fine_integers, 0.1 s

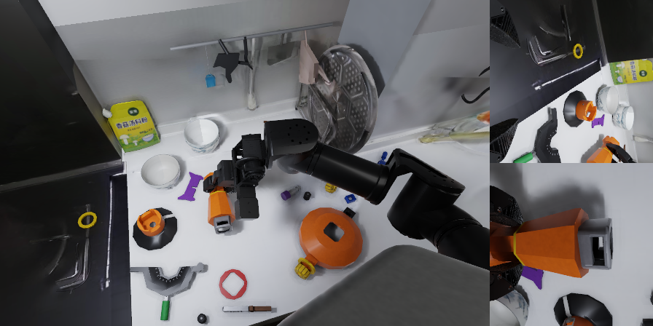R 533 59 60, 24 34 -91, 9 92 37, 46. L 270 442 124, 75 -30 -58, -38 -92 -1, 92. Camera 143 81 766, 54 -15 -83, -26 -97 0
53283,5946,5988,1940,28577,5391,4602,26992,44239,12433,26034,-5238,13400,9240

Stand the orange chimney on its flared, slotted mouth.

53609,6158,8410,1947,28460,5515,0,26992,44239,12433,26034,-5238,13400,9240
